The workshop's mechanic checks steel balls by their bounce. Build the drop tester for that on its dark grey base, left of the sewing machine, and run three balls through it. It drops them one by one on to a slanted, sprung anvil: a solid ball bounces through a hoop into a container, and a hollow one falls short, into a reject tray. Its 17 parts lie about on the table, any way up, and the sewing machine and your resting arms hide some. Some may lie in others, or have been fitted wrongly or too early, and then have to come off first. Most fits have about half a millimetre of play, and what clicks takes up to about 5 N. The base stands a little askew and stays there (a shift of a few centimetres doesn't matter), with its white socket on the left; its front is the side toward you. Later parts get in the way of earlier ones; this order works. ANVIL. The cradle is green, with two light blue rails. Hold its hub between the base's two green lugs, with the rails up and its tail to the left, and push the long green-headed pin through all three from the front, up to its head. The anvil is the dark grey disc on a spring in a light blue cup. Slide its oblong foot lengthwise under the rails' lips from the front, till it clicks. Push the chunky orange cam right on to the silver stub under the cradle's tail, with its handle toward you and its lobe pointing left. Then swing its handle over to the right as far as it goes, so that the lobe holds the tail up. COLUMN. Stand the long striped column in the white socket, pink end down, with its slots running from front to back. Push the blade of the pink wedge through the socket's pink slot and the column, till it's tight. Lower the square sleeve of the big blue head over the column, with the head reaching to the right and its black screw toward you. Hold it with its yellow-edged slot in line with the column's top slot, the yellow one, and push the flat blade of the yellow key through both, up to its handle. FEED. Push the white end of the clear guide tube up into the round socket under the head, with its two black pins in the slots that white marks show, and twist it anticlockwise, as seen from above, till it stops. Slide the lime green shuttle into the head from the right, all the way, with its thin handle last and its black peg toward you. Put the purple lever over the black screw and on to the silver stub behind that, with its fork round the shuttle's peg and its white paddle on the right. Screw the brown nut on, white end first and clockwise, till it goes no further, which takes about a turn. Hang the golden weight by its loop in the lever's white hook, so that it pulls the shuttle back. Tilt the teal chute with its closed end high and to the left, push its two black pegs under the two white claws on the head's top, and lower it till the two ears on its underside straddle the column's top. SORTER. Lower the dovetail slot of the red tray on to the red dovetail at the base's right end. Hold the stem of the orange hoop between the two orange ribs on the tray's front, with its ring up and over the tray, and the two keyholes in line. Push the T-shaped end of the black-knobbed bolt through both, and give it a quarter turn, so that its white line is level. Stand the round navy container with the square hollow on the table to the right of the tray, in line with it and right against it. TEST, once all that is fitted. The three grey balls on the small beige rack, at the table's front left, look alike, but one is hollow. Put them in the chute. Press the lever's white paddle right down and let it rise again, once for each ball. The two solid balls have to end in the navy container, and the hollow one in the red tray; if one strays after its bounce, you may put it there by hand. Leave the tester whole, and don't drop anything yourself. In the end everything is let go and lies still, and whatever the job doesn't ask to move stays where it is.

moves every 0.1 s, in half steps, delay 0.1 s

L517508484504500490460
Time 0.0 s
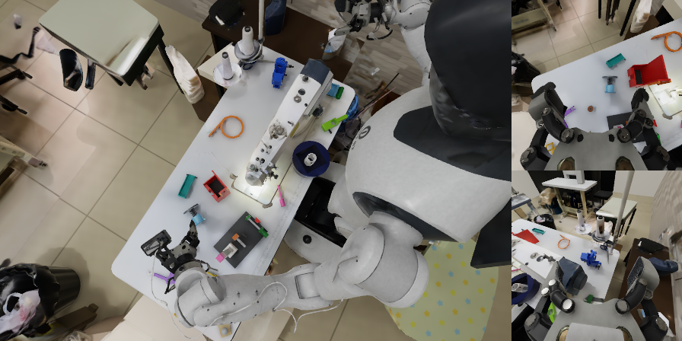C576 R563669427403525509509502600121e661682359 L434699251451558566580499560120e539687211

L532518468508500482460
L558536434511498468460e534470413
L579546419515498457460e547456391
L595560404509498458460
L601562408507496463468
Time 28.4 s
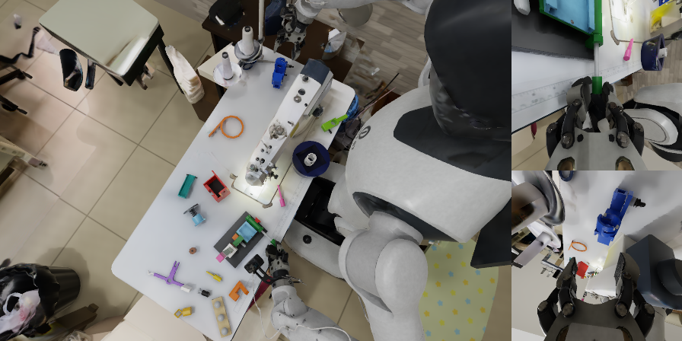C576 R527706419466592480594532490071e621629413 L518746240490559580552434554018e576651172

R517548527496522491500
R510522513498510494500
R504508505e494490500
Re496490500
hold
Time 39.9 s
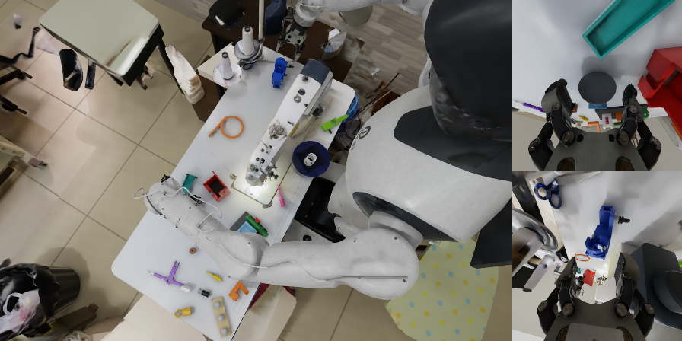C576 R530715426469593482593525472071e619630413 L434744272505600496581499559091e493651237

L504508499
Le499496509
Le499496509
L497500497
L497498497
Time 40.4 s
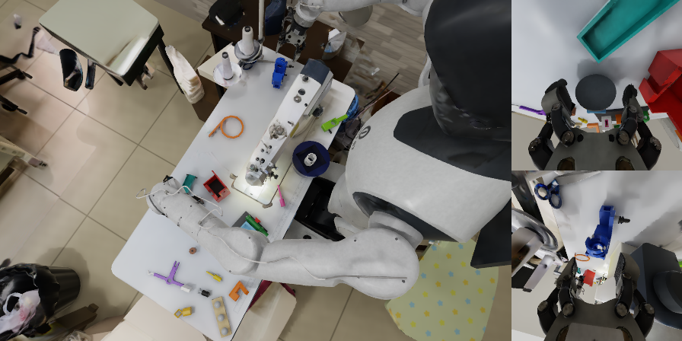C576 R530715426469593482593525472071e619630413 L435747272505600495581499559091e493652239

hold
hold
hold
hold
hold
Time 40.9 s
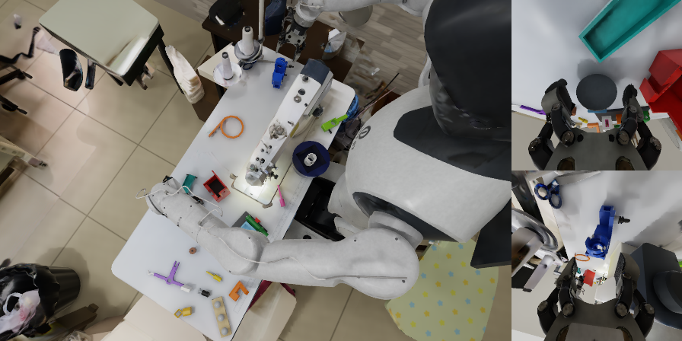C576 R530715426469593482593525472071e619630413 L435747272505600495581499559091e493652239

hold
hold
L500500500499500498460
L500500500499500498460
L501500502500500500460
L501502502500502500460
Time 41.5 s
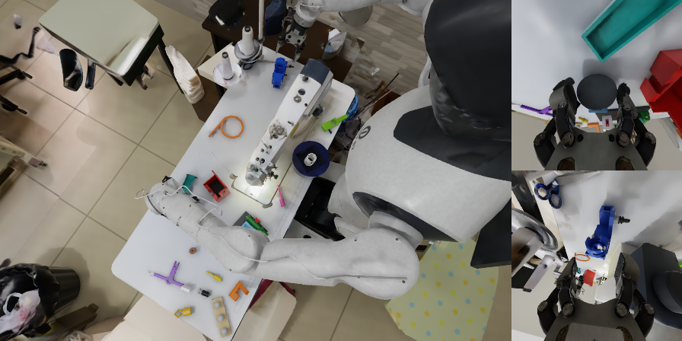C576 R530715426469593482593525472071e619630413 L435746272505600495580499559071e493652240

L500502500500500500460
L501502497500500500460
hold
hold
hold
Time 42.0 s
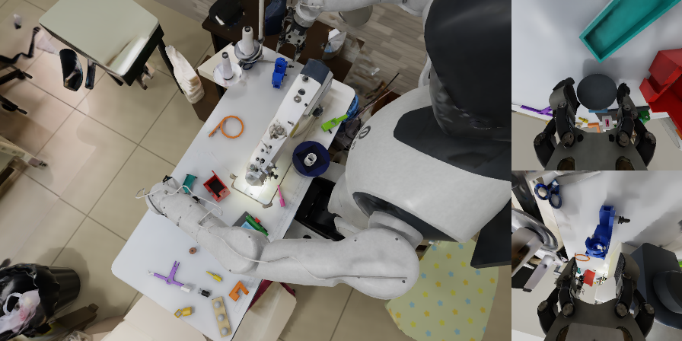C576 R530715426469593482593525472071e619630413 L435747272505600495581499559071e493652240

hold
L499476498
L498452494500502500490
L490428480508514503490
L487416467517524506490
L488438460527520513490
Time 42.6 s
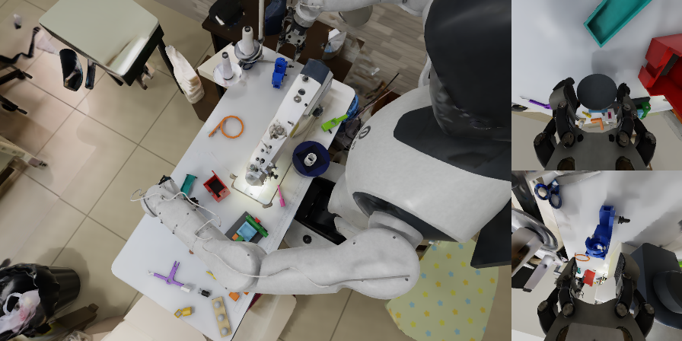C576 R530715426469593482593525472071e619630413 L434737269504600498584497554071e492648229

L493462471535514516490
L503486475545510521490
L504496479553506524490
L513502478554502528490
L516504485555498530490
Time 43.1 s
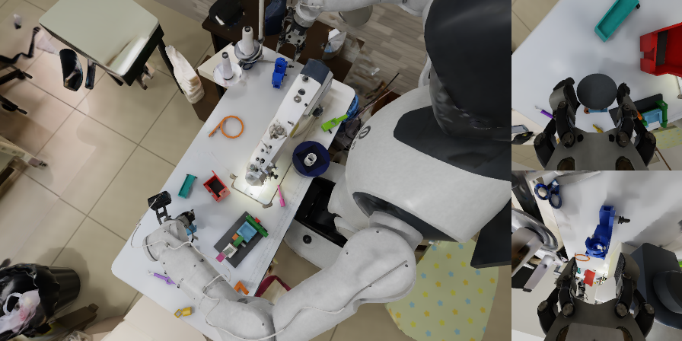C576 R530715426469593482593525472071e619630413 L431730263486592538590496544070e500642200

L517508484554498528490
L517512484554498528490
L517518484555498530490
L518528480552496529490
L519532482545496525490
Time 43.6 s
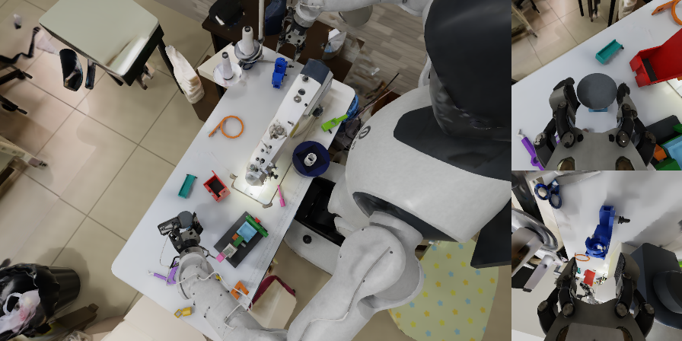C576 R530715426469593482593525472071e619630413 L433729262463552577590500544070e510644187

L516530487539498523490
L509522490527498515490
L508520493516498509490
L501508497509500505490e511528511
L503506501e508516503
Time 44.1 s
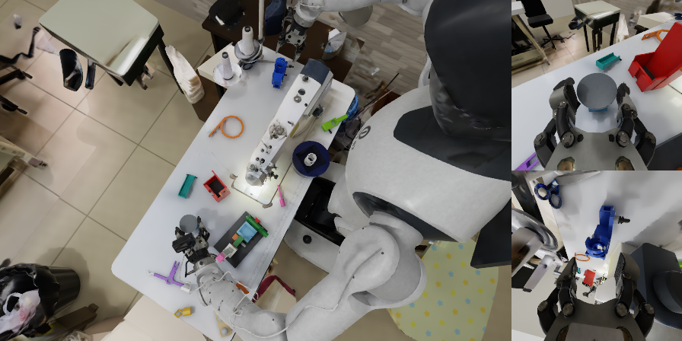C576 R530715426469593482593525472071e619630413 L435734260456523587589502545070e512656192

hold
hold
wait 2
L500504500
L500510500
L500512500499500498490
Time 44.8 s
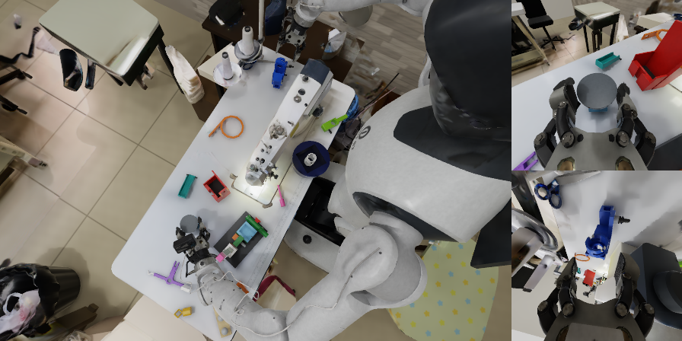C576 R530715426469593482593525472072e619630413 L435734260455522587589502545070e513658193

L503512501
L500508500
L501508502
L501506502
L501506502
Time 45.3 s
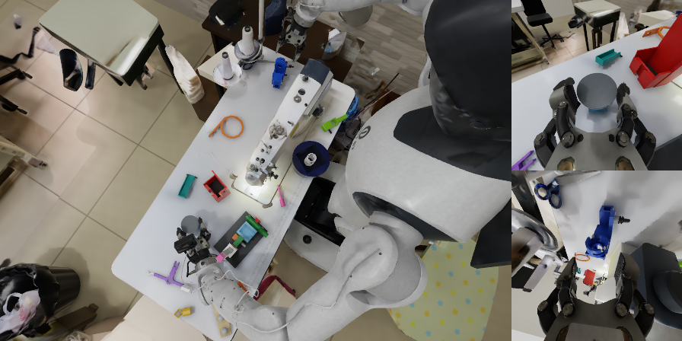C576 R530715426469593482593525472072e619630413 L435737259455523587589501546070e513660194

L501504502
L501504502
L503504501
L503504501
L503502501
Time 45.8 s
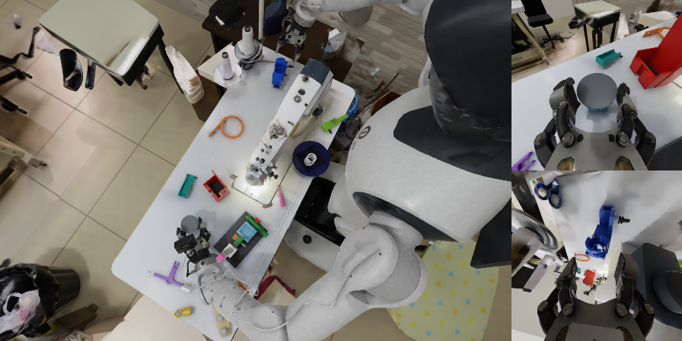C576 R530715426469593482593525472072e619630413 L435737260455522587589501546070e513660195

L503504501
hold
hold
L503502501500500500523
L501500502500500500523
L501500502500500500520
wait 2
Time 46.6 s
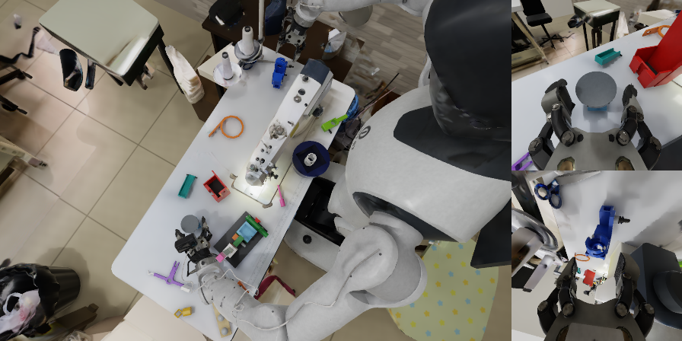C576 R530715426469593482593525472072e619630413 L436738260456523587589501545091e513660194

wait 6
L501478493497502499500
L503456486497506499500
L495454483490522497500
L492464490483538494500
L479470491471546499500
